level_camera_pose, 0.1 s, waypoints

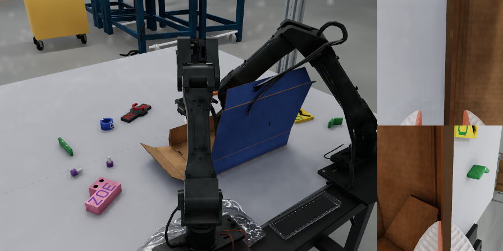R 289 551 949, 72 54 43, 46 -84 28, 2. L 6 581 965, -2 100 0, 55 1 -83, 29. Camera 625, 0 51 86, 100 0 0
R572638487572554543546416528002 L501645491498600500555501417029

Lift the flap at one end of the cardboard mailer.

R572638488572554544546416528000 L503636491502600498555498417030
